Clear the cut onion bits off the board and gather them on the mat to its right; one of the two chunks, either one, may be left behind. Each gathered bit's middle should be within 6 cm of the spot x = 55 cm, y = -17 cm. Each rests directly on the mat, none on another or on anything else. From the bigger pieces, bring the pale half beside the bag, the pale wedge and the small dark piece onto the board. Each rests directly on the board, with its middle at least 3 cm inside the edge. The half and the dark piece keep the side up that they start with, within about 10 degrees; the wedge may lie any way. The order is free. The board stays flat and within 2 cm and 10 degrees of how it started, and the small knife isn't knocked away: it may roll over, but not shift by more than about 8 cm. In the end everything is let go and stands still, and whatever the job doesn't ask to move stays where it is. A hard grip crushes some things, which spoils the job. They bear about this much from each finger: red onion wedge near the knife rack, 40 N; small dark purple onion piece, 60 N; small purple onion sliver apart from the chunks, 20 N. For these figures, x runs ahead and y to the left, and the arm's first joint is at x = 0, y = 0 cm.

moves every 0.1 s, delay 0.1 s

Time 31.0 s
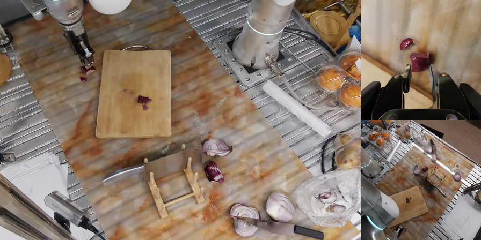C563 R432739423500600500565501424028e525569434

R571497424500466500500e538481478
R603498412500456499500e552477478
R618501427501454498500e554478486
R607504455501461498500e547482495
R574504481501475498500e531489500
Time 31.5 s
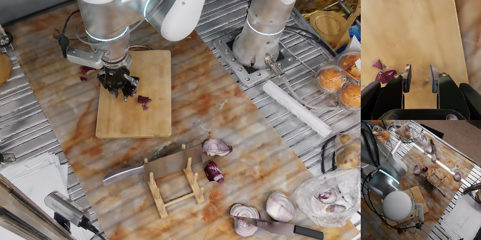C563 R473737386498600499599501484028e541562428

R535504499502490498500e513495501
R508502504
R500500501
hold
hold
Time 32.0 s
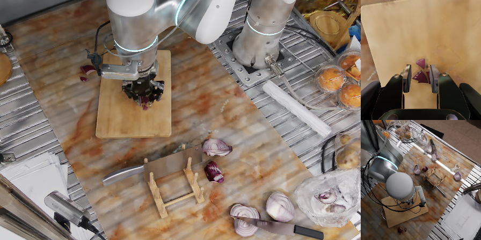C563 R482738386500600500600500492028e546560427

hold
R500505500
R500510500
R501513501
R502513503
R502510502
R503508502
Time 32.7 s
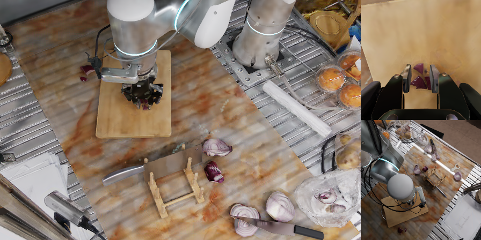C563 R481742385500600500600500492028e544562425

R502508501
R502507502
R503506502
R502503501
R502503501
